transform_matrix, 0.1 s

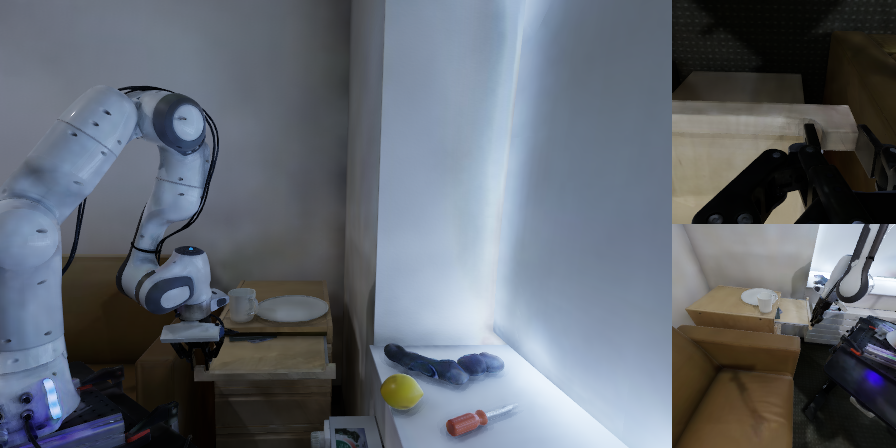R 392 78 26, 15 15 -98, -67 74 1, 34. Camera -204 -845 563, 78 61 -14, 61 -79 1
matrix: -0.724 -0.673 0.151 0.392 -0.657 0.739 0.148 0.078 -0.211 0.008 -0.977 0.026; gripper: 0.034

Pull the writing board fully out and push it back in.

matrix: -0.729 -0.660 0.178 0.436 -0.641 0.751 0.159 0.118 -0.239 0.002 -0.971 0.026; gripper: 0.000
